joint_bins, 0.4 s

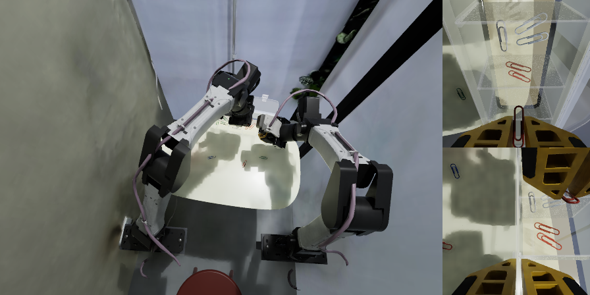R joints 0 101 63 -32 -43 -77, 367 -111 93, 24 69 -68, 97 -16 18, 2. L joints -31 124 112 -60 12 -113, 404 -54 125, 16 -32 -93, 97 -15 21, 7. Camera 8 16 817, 38 2 -92, 7 -100 1

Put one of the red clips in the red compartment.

128 128 128 128 128 128 0 128 128 127 128 129 128 8
